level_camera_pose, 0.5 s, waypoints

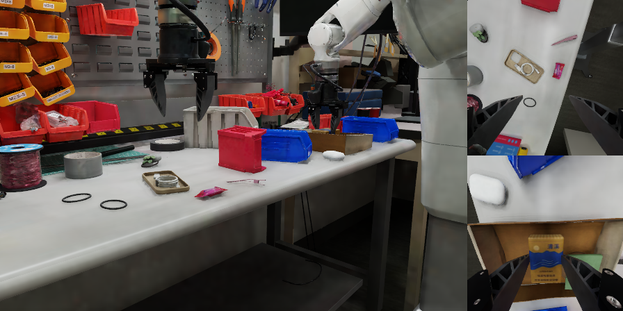R 296 179 1258, 3 100 4, -70 -1 72, 49. L -102 73 748, 0 100 0, 85 0 -52, 82. Camera 239, 0 20 98, 100 0 0
R574545564503600504430499572049 L474518437500600500585500448082

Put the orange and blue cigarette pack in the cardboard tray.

R575554564504600504430500571062
